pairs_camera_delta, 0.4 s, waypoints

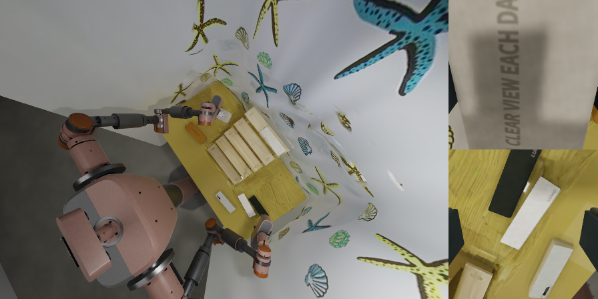R 189 391 960, 13 3 99, -48 87 4, 65. L -42 -218 1046, 12 -10 99, -45 88 14, 70. Camera 1243, 0 -10 -100

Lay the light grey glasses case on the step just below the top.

R: position x=-54 y=-37 z=+102 rotation rx=+9.5 ry=-1.7 rz=+18.8 grip=-1 | L: position x=+81 y=+57 z=-75 rotation rx=+0.1 ry=+2.1 rz=+16.9 grip=-41
